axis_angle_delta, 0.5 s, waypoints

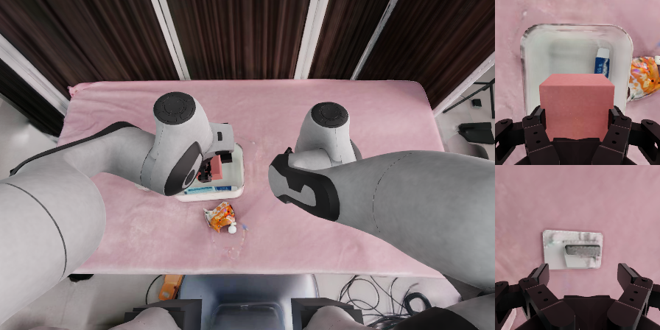R 433 -188 111, 1 0 -100, -59 -81 0, 78. L 447 91 177, 12 1 -99, -99 -10 -12, 61. Camera 146 -40 862, 40 2 -92, -1 -100 -3

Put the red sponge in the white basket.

right rotation: -0.96 0.16 -0.21 0.4
left position: 2.5 -3.9 -9.2; rotation: 0.43 -0.53 -0.73 0.3; gripper: 2.1
